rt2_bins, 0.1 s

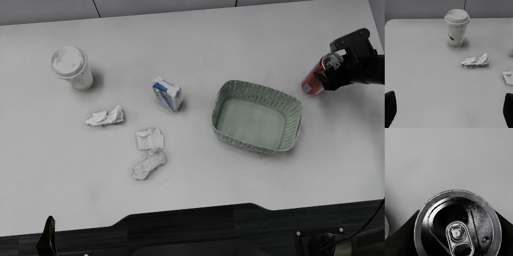R 419 -364 125, 46 27 -84, 49 -87 -1, 55. L 114 304 249, 86 -4 -50, -4 -100 0, 100. Camera 99 -2 859, 26 -2 -96, -9 -100 0

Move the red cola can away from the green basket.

0 128 128 128 128 128 128 217 128 128 128 128 128 128 0
